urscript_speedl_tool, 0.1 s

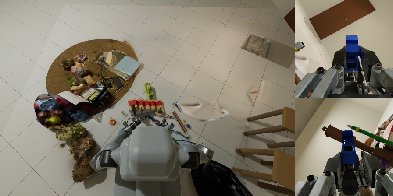R 56 1171 303, -80 -29 53, 1 87 49, 32. L 14 1158 318, 80 -30 52, 0 -87 -50, 20. Camera 1453, 2 91 41, 100 -2 0

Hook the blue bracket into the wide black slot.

speedl(in_tool([0.001, 0.001, 0.024, 0.00, 0.00, 0.00]), a=5) # right
rq_move(173) # right
speedl(in_tool([0.000, 0.000, 0.000, 0.00, 0.00, 0.00]), a=5) # left
rq_move(255) # left
